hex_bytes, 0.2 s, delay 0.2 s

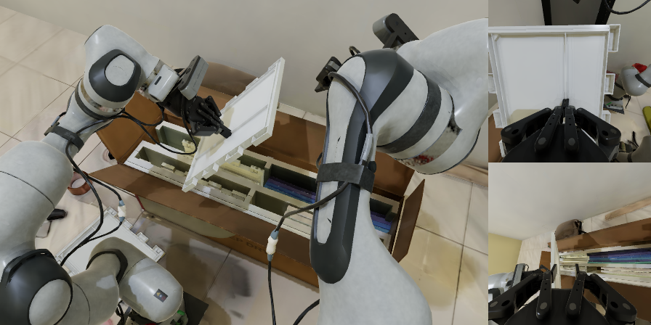R 169 488 508, -30 75 59, 75 57 -33, 45. L -45 657 551, 75 64 -20, -17 -11 -98, 3. Camera 1282, 0 82 57, 100 0 0

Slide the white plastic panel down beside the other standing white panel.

8008008008008008007FB88F7F28967AB82C898FEB
